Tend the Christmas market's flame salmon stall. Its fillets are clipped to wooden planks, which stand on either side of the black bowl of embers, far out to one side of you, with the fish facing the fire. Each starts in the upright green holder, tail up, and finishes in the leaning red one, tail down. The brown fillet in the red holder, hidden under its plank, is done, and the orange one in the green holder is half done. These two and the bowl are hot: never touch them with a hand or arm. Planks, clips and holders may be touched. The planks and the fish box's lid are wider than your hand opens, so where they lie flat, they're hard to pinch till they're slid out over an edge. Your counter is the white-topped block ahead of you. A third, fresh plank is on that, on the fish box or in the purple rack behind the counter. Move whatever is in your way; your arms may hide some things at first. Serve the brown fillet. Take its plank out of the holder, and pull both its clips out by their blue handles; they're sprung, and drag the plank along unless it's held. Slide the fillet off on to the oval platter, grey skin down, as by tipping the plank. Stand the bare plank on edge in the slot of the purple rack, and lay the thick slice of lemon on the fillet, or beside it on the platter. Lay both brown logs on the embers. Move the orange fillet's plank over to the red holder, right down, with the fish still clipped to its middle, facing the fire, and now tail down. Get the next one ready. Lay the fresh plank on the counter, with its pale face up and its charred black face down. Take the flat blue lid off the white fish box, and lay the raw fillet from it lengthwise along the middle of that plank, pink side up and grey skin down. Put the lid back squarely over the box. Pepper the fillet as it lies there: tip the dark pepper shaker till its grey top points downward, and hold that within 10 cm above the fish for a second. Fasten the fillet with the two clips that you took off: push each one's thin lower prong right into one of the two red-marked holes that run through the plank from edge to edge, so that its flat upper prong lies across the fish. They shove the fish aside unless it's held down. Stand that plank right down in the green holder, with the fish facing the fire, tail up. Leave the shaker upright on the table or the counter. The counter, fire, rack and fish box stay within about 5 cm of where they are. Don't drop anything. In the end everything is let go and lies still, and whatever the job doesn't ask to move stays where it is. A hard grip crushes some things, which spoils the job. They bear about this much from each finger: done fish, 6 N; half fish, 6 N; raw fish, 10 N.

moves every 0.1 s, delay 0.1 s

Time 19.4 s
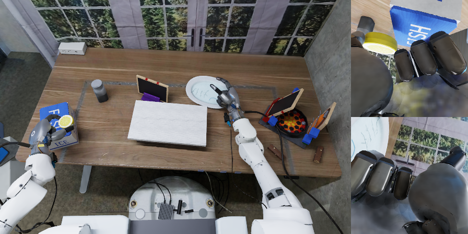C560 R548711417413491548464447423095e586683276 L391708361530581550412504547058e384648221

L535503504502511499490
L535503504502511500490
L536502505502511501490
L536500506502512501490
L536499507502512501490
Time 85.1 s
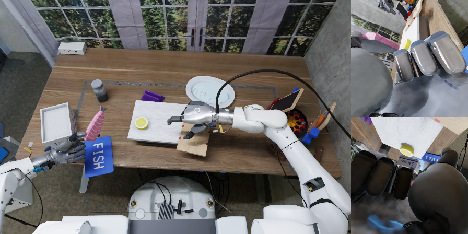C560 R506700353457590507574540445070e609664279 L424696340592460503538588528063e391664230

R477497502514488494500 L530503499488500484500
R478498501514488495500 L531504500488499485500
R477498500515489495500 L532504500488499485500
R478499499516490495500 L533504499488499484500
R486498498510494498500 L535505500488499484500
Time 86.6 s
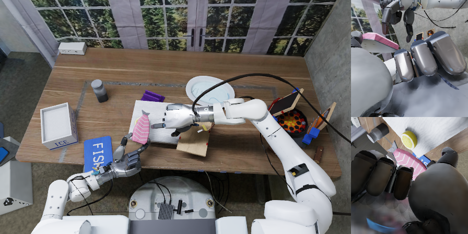C560 R493700353463589527587543478070e602665289 L470703342549425544586549488063e413683230

L521510497494502497500
Re503495503 L517507498495502497500
Re503495503 L515504501495501497500
L516504500495501497500e499500502
L513503500496501498500e496499502
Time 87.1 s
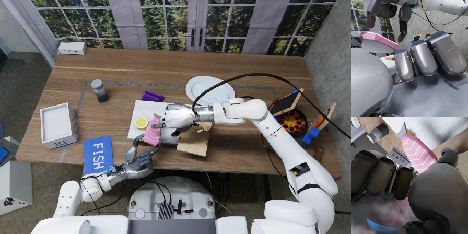C560 R494700353463589527588543478070e603664290 L480706343545427551589542481063e415684231

L512505498497502499500
L510502499498501499500
L507502500497501499500
L507501500497501498500
L508501500
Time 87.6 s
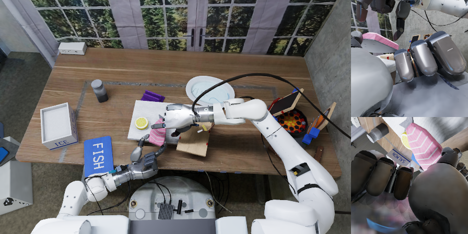C560 R493700353463589527587543478070e603664290 L484708343545429554589539477063e414684231

L507502500498500499500
L503501500
Le496498501
Le496498502
L501501498
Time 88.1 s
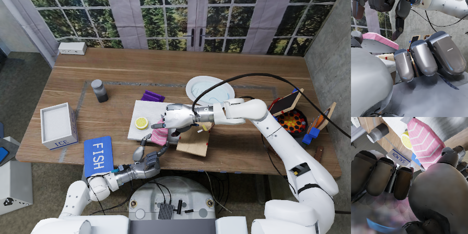C560 R493700353463589527587543478070e603664290 L486708343544429556590537477063e415684232

L501501498
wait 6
R499502500
R499505500
R499507500
R498508499499500501500
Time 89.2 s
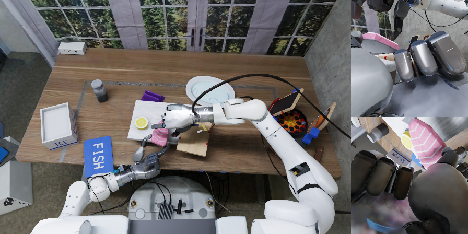C560 R493700353463589528587543478070e603664290 L487708343544430556590537476063e414684232

R498509498
R498508499
R498508499
R497508499
R498508499
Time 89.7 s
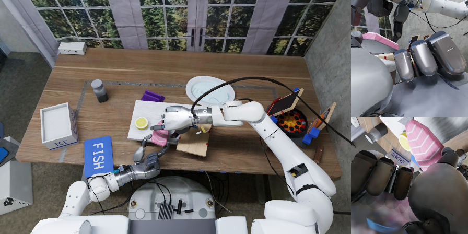C560 R492703353462589527587544478070e602665289 L487708343544430556590537476063e414684232

R497508499
R497508499
R497507499
R498507499
R498507499
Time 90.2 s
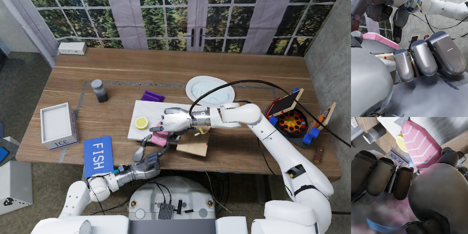C560 R491706353462589527587544478070e601667289 L487708343544430556590537476063e414684232

R498507499
R498506499
R498504499
R499503499
R500503500
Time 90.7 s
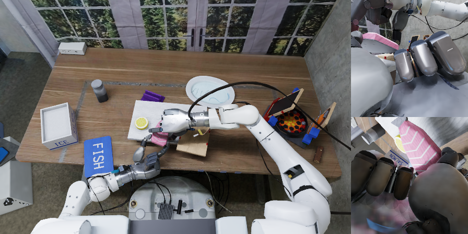C560 R490708353462589527587544478070e600667289 L487708343544430556590537476063e414684232

R500502500
R500502499
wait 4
R501501501
R501501501
hold
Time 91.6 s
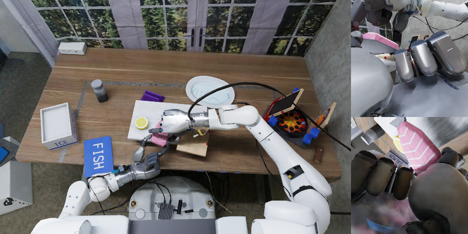C560 R490709353462589527587544478070e600668289 L487708343544430556590537476063e414684232

hold
hold
hold
R501500501500499500491
R501500501500499500491
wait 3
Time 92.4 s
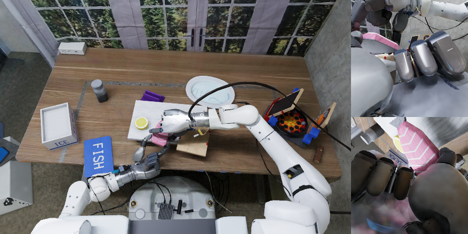C560 R490709353462589526587544478064e600667289 L487708343544430556590537476063e414684232

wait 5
L499500500500500500509
L499500500500500500509
L494509496
L490518492
L485522488500499502500
L484520486500499503500
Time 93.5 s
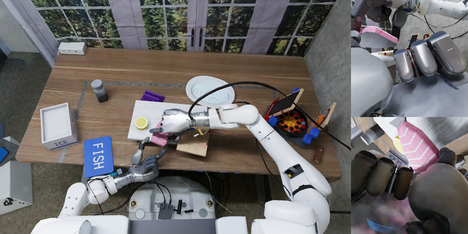C560 R491709353462589526587544478064e600667289 L484712340544429555590538477068e414683231

R508500499500501496500 L480515480499497507500
R516501498500501491500 L478511475499495511500
R522500498500500488500 L476508471499495514500
R523498499500500488500 L474508471499495515500e486471458
R517498500501500491500 L481505479499496511500e489478471
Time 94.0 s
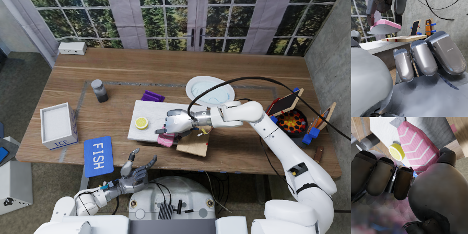C560 R498710353475593526592532476064e602664290 L473719331551438559583552483068e410677218

R516500498500499492500 L481507479499496511500
R520502496499498490500 L477509479499496513500
R517501499500499492500 L480508482499496511500
R516500500501499493500 L479509483499496511500
R519501497500498493500e511482504 L475511482499496512500
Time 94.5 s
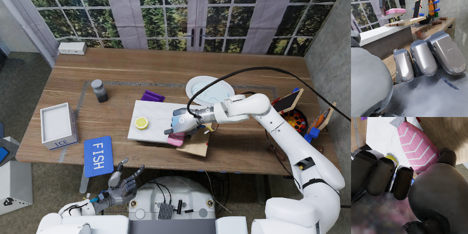C560 R508710353489596527596517477064e606659293 L462723322559450564572569488068e407666205

R517500498500498494500e511482504 L477510485499496511500
R518501499501499494500 L477510486499496511500
R520502497501500495500 L474512485499496512500
R518502497501500496500 L476511487499496511500
R517501498501500496500 L475511488499496511500
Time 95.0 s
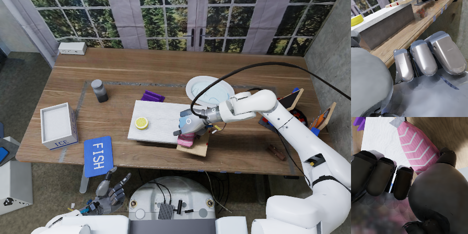C560 R518710353499596528597507478064e610652293 L450729315563464569556582491068e407658196

R520502498501500496500 L472512489499496512500
R518502498501501497500e512486493 L475512490498496511500
R509502498e509489496 L475511491499496511500
R501501497 L471512492499495512500
R498501497 L473512493499495510500
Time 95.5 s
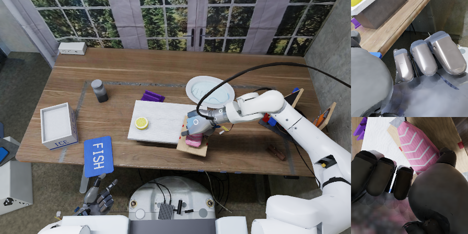C560 R525711353504595530597503476064e614648291 L436735310565479573538592492068e409653191

R498500498 L474511495499496511500
R499501498 L470512496499496513500
R499501498 L473509497499496511500
L473508500499495510500
Re503494501 L472508502499495511500
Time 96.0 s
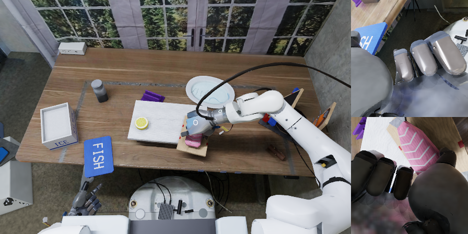C560 R525711353504595530597503477064e614647291 L421741307562494578519598492068e411650188

Re503493501 L473506503500496510500
L486502502500498505500
L488501504500498504500
L487501506500497505500
L487499507500497505500
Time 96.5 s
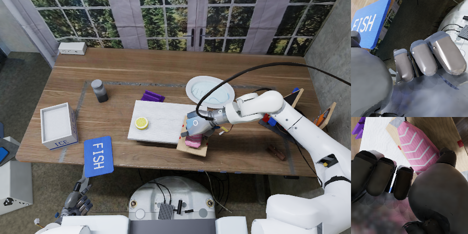C560 R525711353504595529597503477064e615646291 L411743308558504582506599491068e412651187

L490498507501498504500
L492498506501498504500
L493499505500498503500
L495499505500499502500
L494499506501499502500
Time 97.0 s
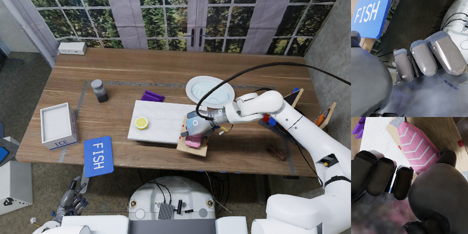C560 R525711353504595529597503477064e615646291 L406744309554508584499600491068e413652187

L494499505501499503500
L496500504
L499500502
Re502495501 L501499502
Re502495501
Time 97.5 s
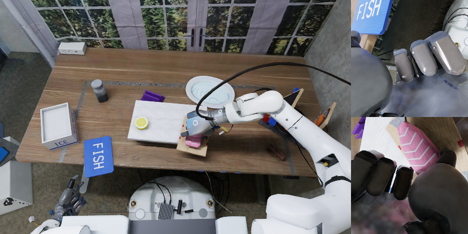C560 R525711353504595529597503477064e615646291 L404744310553509584496600491068e413652188

hold
hold
hold
hold
hold
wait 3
